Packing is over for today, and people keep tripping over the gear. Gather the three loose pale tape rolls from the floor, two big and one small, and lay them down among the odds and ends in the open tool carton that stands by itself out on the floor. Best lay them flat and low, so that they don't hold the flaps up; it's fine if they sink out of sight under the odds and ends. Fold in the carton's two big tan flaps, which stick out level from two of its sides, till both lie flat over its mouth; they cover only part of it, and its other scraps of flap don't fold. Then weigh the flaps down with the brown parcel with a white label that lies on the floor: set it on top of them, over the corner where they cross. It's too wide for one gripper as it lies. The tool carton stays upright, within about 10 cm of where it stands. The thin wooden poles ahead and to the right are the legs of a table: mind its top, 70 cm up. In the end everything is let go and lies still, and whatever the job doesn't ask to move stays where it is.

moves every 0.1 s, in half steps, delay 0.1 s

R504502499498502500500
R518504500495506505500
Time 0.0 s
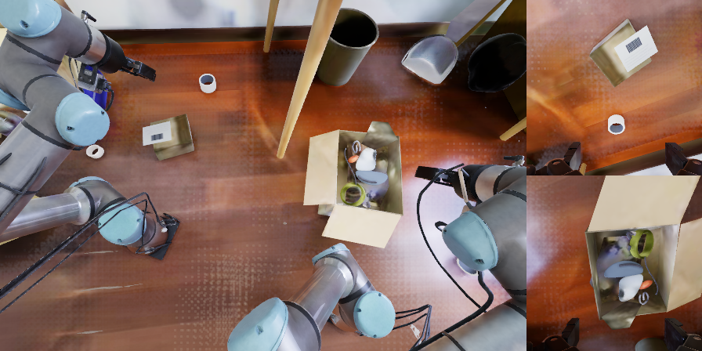C566 R620639315509588546403499522087 L424638387514588546405498532088

R542510498488512511500
R571518496481520518500
R601528494472528524500
R629540491463538530500
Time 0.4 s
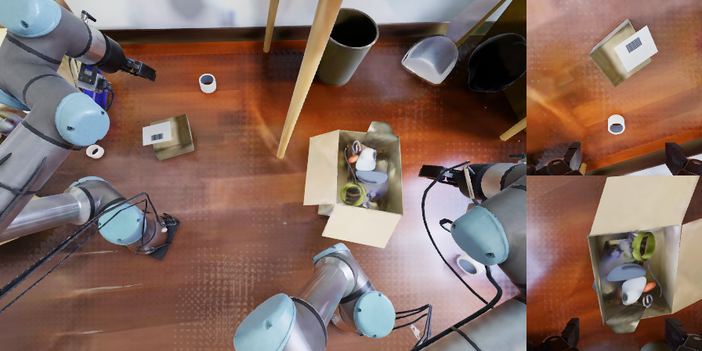C566 R624640315508590542404496527087 L424638387514588546405498532088

R654552486456544535500
R677568479447550539500
R696584471441554542500
R711602462433558544500
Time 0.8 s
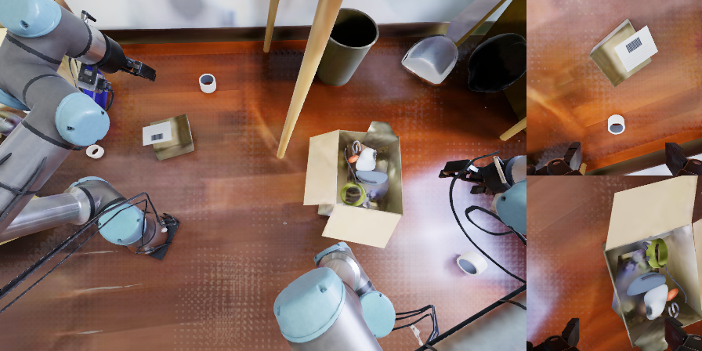C566 R644647313499598522413488547087 L424638387514588546405498532088

R721618452429558545500
R669596460444544534500
R672610451441542532500
R674624443437542533500
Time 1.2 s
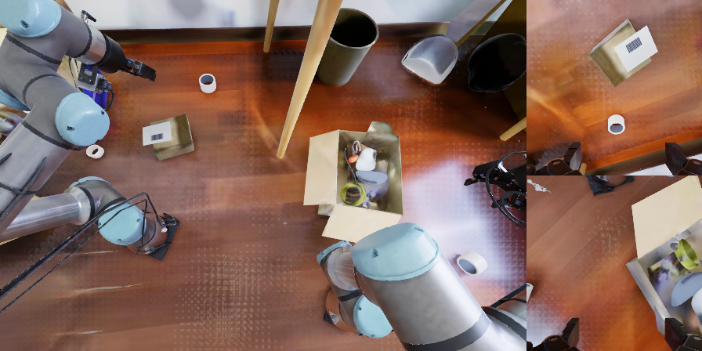C566 R668660308484599497427490568087 L424638387514588546405498532088

R686648430431544534500
R648622442444534527500
R648636436440532526500
R647648428438530527500
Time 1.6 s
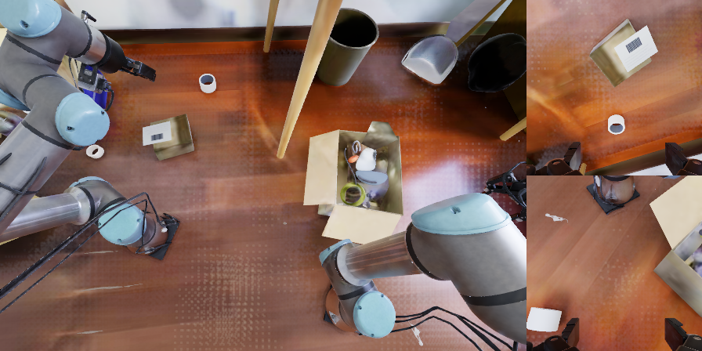C566 R686674301470593478439499579087 L424638387514588546405498532088

R649668417434528527500
R647682409432526528500
R636686406434522525500
R620682409440518524500
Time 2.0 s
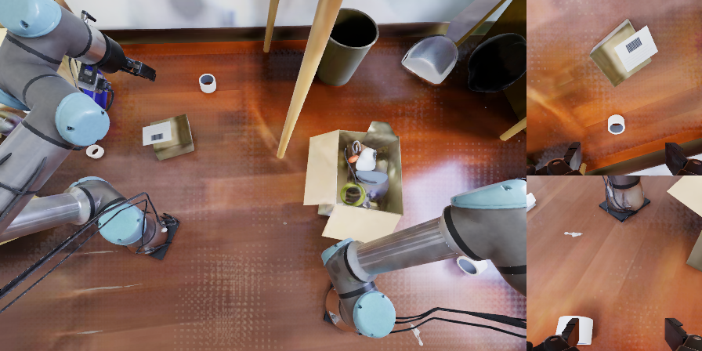C566 R705695291455578457449517584087 L424638387514588546405498532088

R601668415445514521500
R581648425453510518500
R561622437462506514500
R542590453473504509500
